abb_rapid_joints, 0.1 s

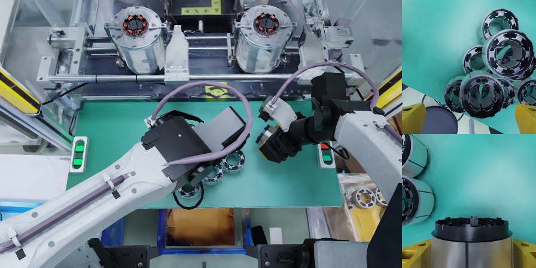R joints -3 90 50 -42 -27 -49, 283 -169 61, 16 46 -88, 76 -62 -18, 60. L joints -52 86 70 -69 -16 -81, 206 41 146, 27 10 -96, 50 -87 4, 76. Camera 52 6 722, 35 0 -94, -1 -100 0
T_ROB_R: MoveAbsJ [-3.2,90.0,50.0,-41.7,-27.2,-49.4], vmax, fine, tool0;
T_ROB_R: g_MoveTo 60.3;
T_ROB_L: MoveAbsJ [-52.4,86.3,70.0,-68.9,-15.7,-81.5], vmax, fine, tool0;
T_ROB_L: g_MoveTo 76.0;

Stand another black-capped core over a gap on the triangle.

T_ROB_R: MoveAbsJ [-3.0,86.7,51.9,-45.2,-33.3,-35.9], vmax, fine, tool0;
T_ROB_R: g_MoveTo 19.0;
T_ROB_L: MoveAbsJ [-47.7,79.9,64.7,-68.7,-12.6,-71.7], vmax, fine, tool0;
T_ROB_L: g_MoveTo 80.5;
